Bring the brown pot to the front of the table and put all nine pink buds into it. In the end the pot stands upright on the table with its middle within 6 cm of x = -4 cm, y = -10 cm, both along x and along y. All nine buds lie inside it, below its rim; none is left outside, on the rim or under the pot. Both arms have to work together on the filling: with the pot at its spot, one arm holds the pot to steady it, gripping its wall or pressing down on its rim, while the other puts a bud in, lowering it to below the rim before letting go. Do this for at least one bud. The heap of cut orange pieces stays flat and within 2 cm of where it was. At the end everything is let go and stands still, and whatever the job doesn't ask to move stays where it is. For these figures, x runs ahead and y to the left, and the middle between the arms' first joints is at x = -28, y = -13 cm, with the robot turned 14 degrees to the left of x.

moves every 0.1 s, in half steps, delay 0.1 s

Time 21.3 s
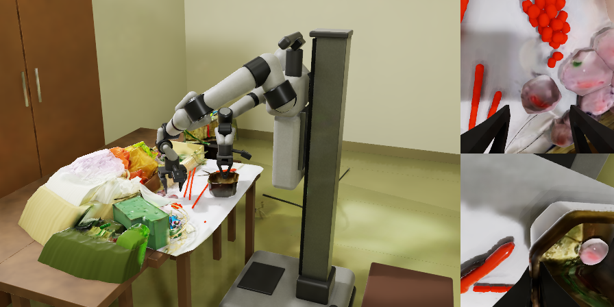C521 R490702712499599486499486401004e544615774 L440705683500600498406500465054e470605632

L494492507
L496494506
L497496503
L499496503
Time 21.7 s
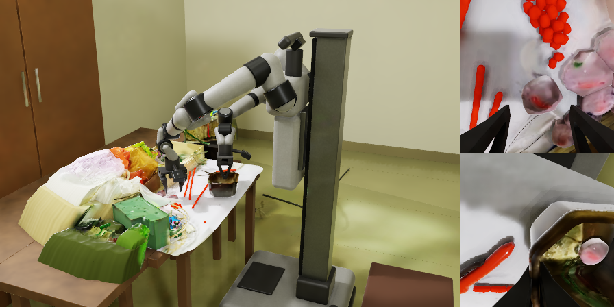C521 R490702712499599486499486401004e544615774 L440704684500600499406499465054e470604632

hold
hold
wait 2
L498510501
L497520503
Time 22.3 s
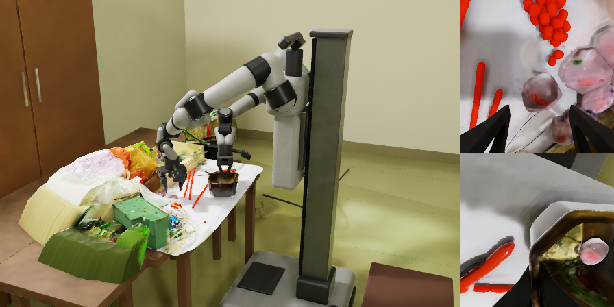C521 R490702712499599486499486401004e544615774 L439704684500600499406499465054e470605633

L497532503
L503540501
L507536501e500508522
L504526500e501500519
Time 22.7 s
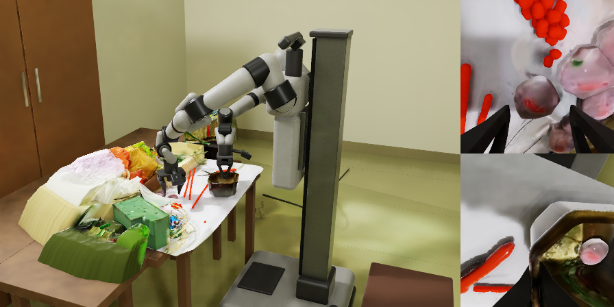C521 R490702712499599486499486401004e544615774 L438709685499600499406499465054e470607634

L504512498499502498460
L497502503500502500460
L497502499500502500469
L499502498500500500486
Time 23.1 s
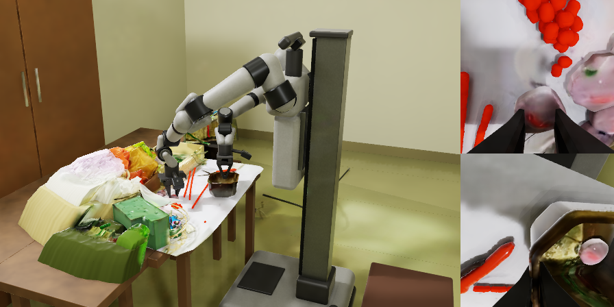C521 R490702712499599486499486401004e544615774 L439711685501600500406500465024e470607637

L499502498499500503486
L498502496499500503486
hold
hold
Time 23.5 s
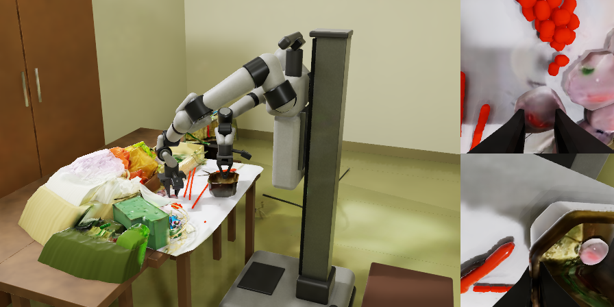C521 R490702712499599486499486401004e544615774 L439712685499600500406499465024e470607636

hold
R502500499500500500523 L503482501
R502500499500500500523 L503464501
R502484504502500499518 L515428505500482500490
R499468507 L528406504498464501490
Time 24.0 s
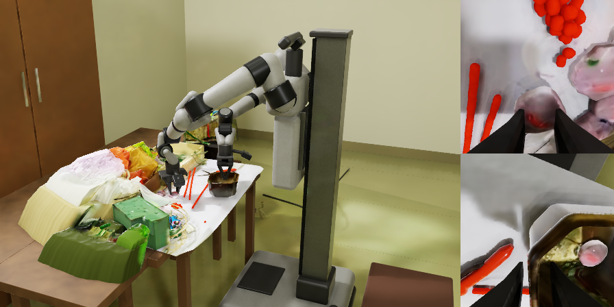C521 R491702712500599485499485401026e545614775 L442706686501600500408501461024e470603634

R501438519 L554414517501446502490
R500452522 L543450510500456504490
R503444533 L570460513496442502490
R525442567508502499500 L607468519496428500490
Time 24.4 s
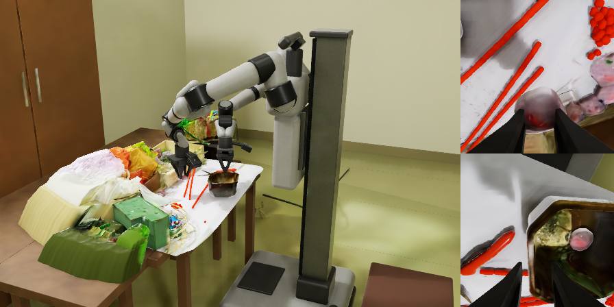C521 R491693712500599485499485401026e547608776 L451693690500600501424501435024e472595627

R543436606515502500500 L633466530497426499490
R554456633515504500540 L628474534501432502490
R561470635513502501540 L625484527498438501490
R563480632513502501540 L605500520497450499490
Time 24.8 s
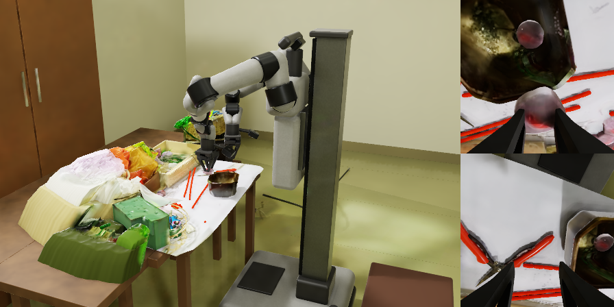C521 R501683734500600492500492400060e560593779 L480687698499600501471500404024e474591621

R561482624513502499530 L586508521499462498490
R550484603511502500518 L557522512498478496490
R540488581509502501506 L539522506498494496490
R527492551 L513514501
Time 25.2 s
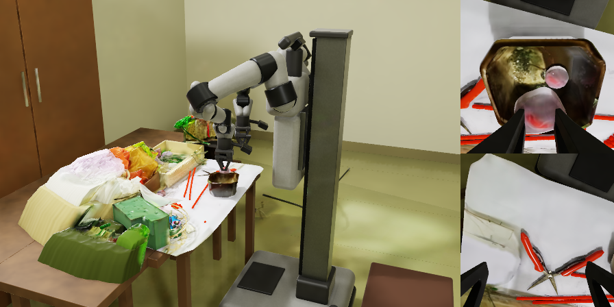C521 R510681753499600498499498400089e572584778 L491689700500600500489500401024e474594622

R520494533 L506508498
R509494516
R505496507
R500496504
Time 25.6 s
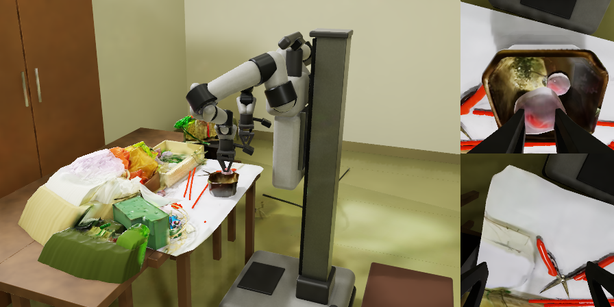C521 R513681758500600499499499400089e575582777 L492690701500600500489500401024e473595623

R499496503
R500496504
R502496504
R501496502
hold
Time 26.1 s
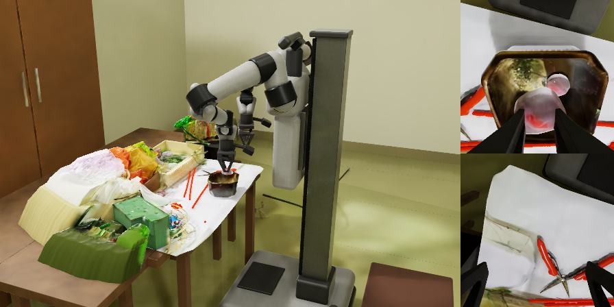C521 R514680758500600499499499400089e575582777 L492690700500600500489500401024e473596623

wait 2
L501518502
L503538503
L507560501
L508570503
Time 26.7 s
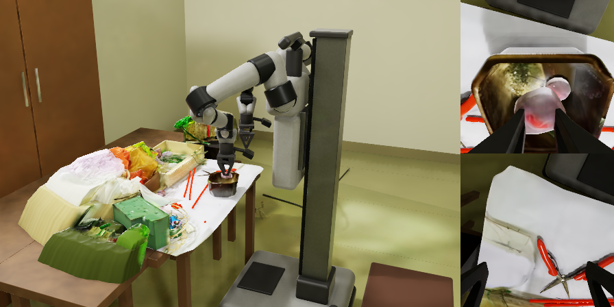C521 R514680758500600499499499400089e575582777 L492697700499600499489499401024e473600625

L506554504502500499521
L506534504502500499521
L503512507502502499516
L500504504
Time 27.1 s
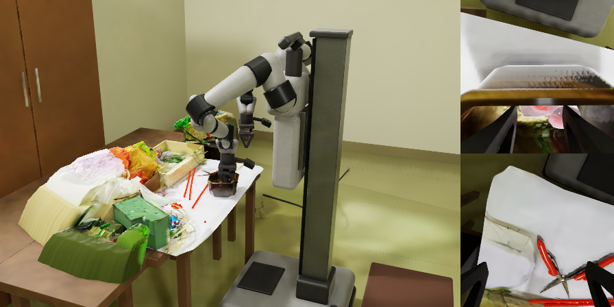C521 R514680758500600499499499400089e575581777 L493705700500600499489499401042e473605627

L500498504
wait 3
L499484503
L498468501
L501440502
L494418502
